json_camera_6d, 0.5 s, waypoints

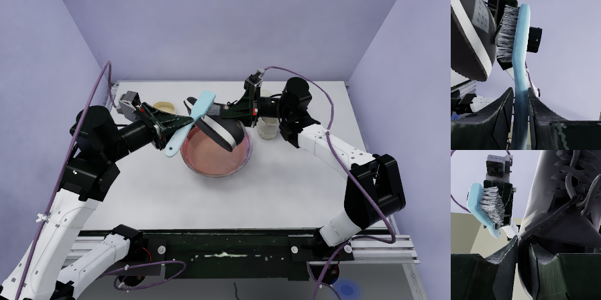R 2 -95 653, -100 -6 -3, -5 44 89, 11. L -90 -66 563, 76 -51 41, 6 -57 -82, 16. Camera 849, 0 -50 -86
{"right": {"position": [0.002, -0.095, 0.653], "rotation": [0.038, -0.894, 0.446, -0.054, 0.444, 0.894], "gripper": 0.011}, "left": {"position": [-0.090, -0.066, 0.563], "rotation": [-0.649, -0.649, 0.397, 0.064, -0.566, -0.822], "gripper": 0.016}}

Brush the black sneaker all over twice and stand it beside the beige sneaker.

{"right": {"position": [0.099, -0.188, 0.749], "rotation": [0.426, -0.903, -0.063, 0.338, 0.094, 0.936], "gripper": 0.000}, "left": {"position": [-0.092, -0.088, 0.648], "rotation": [-0.607, -0.788, -0.104, 0.541, -0.314, -0.780], "gripper": 0.000}}
